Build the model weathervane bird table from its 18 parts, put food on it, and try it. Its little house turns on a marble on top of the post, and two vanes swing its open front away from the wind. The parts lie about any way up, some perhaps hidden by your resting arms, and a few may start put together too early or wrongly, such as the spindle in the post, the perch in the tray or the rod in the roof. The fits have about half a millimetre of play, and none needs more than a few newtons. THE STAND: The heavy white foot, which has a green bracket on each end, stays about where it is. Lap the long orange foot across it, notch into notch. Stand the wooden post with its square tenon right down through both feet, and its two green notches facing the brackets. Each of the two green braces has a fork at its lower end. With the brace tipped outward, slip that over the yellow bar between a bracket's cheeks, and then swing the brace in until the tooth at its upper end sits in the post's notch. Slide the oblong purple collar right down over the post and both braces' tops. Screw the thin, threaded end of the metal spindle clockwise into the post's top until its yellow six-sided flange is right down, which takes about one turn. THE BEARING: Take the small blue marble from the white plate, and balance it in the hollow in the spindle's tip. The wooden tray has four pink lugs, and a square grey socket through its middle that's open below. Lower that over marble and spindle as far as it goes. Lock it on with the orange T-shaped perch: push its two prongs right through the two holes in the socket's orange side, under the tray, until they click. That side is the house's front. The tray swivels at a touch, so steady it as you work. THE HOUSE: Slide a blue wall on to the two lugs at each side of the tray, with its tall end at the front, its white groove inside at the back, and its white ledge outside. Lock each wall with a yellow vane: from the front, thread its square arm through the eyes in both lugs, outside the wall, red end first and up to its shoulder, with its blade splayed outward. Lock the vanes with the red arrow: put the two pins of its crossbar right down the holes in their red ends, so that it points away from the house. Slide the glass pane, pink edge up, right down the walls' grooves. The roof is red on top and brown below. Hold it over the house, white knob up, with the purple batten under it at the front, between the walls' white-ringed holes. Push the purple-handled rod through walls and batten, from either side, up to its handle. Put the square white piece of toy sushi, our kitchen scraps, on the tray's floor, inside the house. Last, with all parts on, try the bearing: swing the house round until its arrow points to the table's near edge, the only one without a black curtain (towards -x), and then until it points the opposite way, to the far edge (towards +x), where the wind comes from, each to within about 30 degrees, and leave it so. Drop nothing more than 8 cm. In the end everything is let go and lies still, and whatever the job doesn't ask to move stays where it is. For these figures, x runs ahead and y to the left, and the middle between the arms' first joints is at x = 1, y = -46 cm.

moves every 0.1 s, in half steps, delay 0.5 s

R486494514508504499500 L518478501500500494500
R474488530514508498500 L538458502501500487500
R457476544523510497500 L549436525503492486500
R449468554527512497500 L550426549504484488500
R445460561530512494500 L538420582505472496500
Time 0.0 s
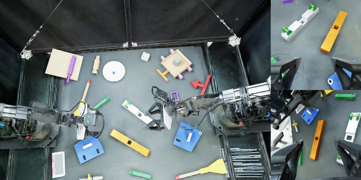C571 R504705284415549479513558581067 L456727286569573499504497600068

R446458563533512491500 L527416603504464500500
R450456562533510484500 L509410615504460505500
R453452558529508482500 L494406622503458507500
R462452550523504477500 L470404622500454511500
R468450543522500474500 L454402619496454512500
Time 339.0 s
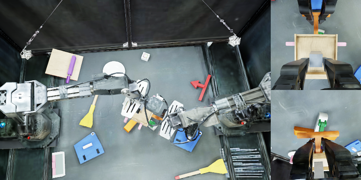C571 R522713288477596515456503410012 L500701299526596487543500590028

L500508500
L500508500
L500508500
L500508500
L500510500
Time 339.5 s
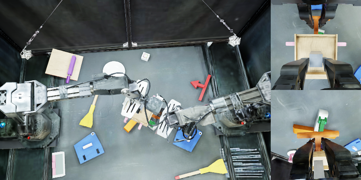C571 R520713289477596514455503411012 L500701299526596487543500590028

L500508500
R498500501 L500508500
R498500501 L500508500
R496500502 L500508500
R494500502 L498508501
R492500506 L498508501
R490500506 L500508500
R487500505 L500508500
R487500505 L500508500
R487500505 L500508500
R488500507 L500508500
R492500506 L500508500
R494500502 L500508500
L500508500
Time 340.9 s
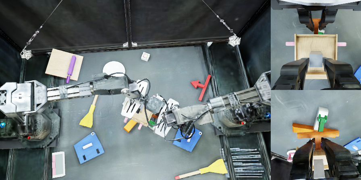C571 R517713290477596514455503411012 L500701299526596487543500590028

L500508500
L500508500
L500508500
L500508500
L500508500
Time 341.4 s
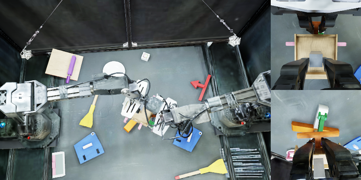C571 R516713291477596514455503411012 L500701299526596487544501590028

L500508500
L501508502
R497500503 L500508500
R494500502 L500508500
R493500505 L500508500
R490500506 L502508499
R488500507 L501508502
R500500500 L502508499
R500500500500500500490 L502508499
R500498500 L502508499
L502508499
R501498502500500500532 L502508499
R500498500500500500532 L502508499
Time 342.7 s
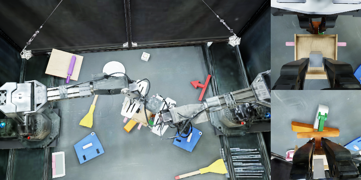C571 R516714291478597514455503411012 L500701299525596487544501590028

R501498502500500500524 L502508499
R503500501500500500506 L498508501
L500506500
L500510500
L500508500
L500508500
L500508500
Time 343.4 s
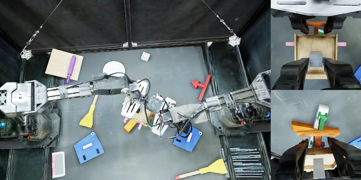C571 R515714291478596514456503410043 L500701299526596487544500590028

L499508498
L500508500
L499506498
L500500500500500500490
hold
hold
L500500500500500500522
L500502500500500500522
L500502500500500500517
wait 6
